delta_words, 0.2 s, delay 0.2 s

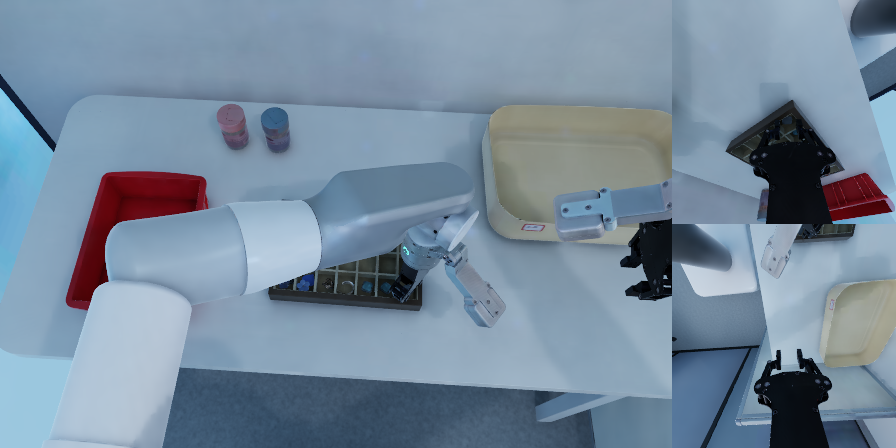R 353 593 231, 0 100 0, 7 0 100, 29. L 119 821 298, 1 100 -1, -65 -1 -76, 28. Camera 862, 0 89 45, 100 0 0

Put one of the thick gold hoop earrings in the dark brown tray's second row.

R right 0 tipaway 0 open 1 L left 12 up 46 away 2 tipleft 1 open 1
